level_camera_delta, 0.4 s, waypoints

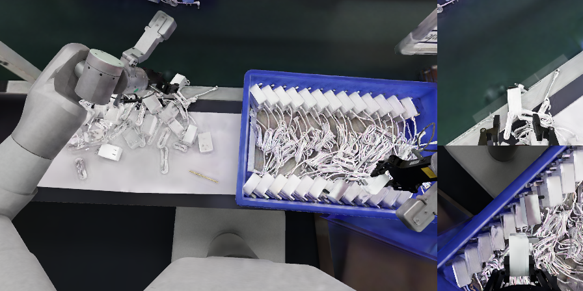R 374 650 77, -29 96 -5, -68 -17 72, 25. L -144 677 337, 28 87 41, 82 0 -57, 48. Camera 767, -1 97 23, 100 1 0

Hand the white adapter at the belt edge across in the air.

R487537485487488486475 L511539514499491499499
